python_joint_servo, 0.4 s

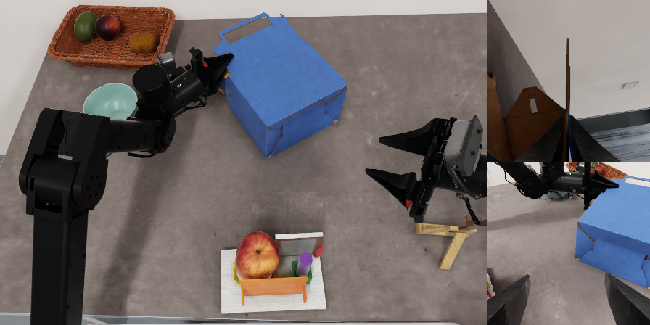R joints -2 64 42 -18 -56 -36, 293 -179 205, 46 80 -38, 87 -50 -1, 59. L joints -14 139 85 58 35 -82, 586 67 129, 67 -74 3, -14 -8 99, 3. Camera -1 1 710, 50 5 -87, 0 -100 -5
right.servo_j([-0.041, 1.123, 0.740, -0.320, -0.975, -0.621])
right.gripper.move(0.059)
left.servo_j([-0.237, 2.432, 1.486, 1.011, 0.614, -1.428])
left.gripper.move(0.003)

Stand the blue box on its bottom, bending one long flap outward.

right.gripper.move(0.060)
left.servo_j([-0.238, 2.444, 1.480, 1.114, 0.630, -1.149])
left.gripper.move(0.000)
